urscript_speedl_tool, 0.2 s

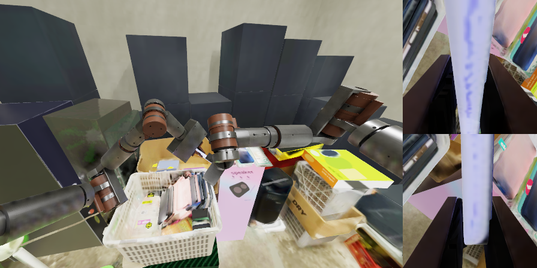R 72 382 426, 7 71 70, 58 -60 55, 9. L -2 358 478, 46 81 36, 59 -58 57, 10. Base. Camera 1416, 0 49 87, 100 0 0

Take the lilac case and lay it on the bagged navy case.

speedl(in_tool([0.000, 0.000, 0.000, 0.00, 0.00, 0.00]), a=5) # right
rq_move(246) # right
speedl(in_tool([0.000, 0.000, 0.000, 0.00, 0.00, 0.00]), a=5) # left
rq_move(255) # left
set_base([0.000, 0.000, 0.00])
